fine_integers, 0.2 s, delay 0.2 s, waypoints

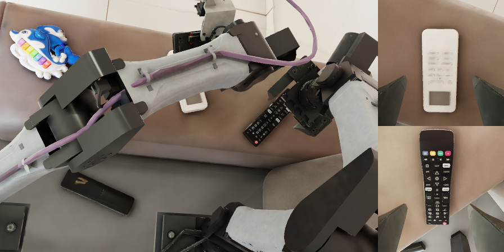R 273 -372 244, 30 -27 -92, -67 -74 0, 81. L 340 -160 243, 61 21 -77, 33 -94 0, 87. Camera 11 15 868, 29 -25 -92, 5 -96 27
27262,-37235,24359,27465,-10562,5743,8083,34022,-15997,24301,-28095,-4770,-10203,8700

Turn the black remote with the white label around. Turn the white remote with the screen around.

27346,-37253,23494,27493,-10577,5770,7956,33908,-16048,23326,-28148,-4664,-10036,8700
